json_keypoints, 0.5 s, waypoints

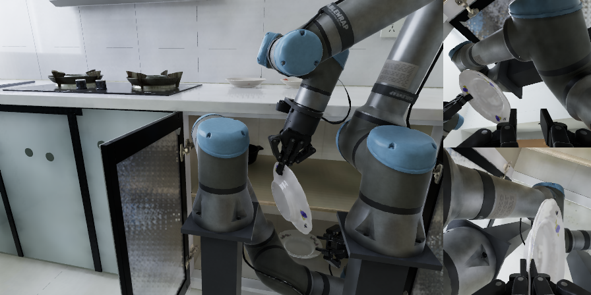R 100 46 586, -2 30 -95, 39 -87 -28, 4. L 196 -94 306, -56 74 38, -50 6 -86, 31. Camera -577 49 863, 93 21 -31, 23 -97 0
{"right": {"points": [102.8, 9.7, 700.0, 95.1, 56.3, 589.0, 104.7, 34.9, 582.0]}, "left": {"points": [262.9, -182.4, 260.8, 183.2, -92.0, 284.2, 209.1, -95.2, 328.4]}}

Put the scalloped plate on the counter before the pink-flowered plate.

{"right": {"points": [105.5, 6.4, 880.5, 93.4, 69.3, 778.5, 110.2, 60.1, 772.8]}, "left": {"points": [262.9, -182.1, 260.4, 183.3, -91.8, 284.3, 209.0, -95.1, 328.0]}}
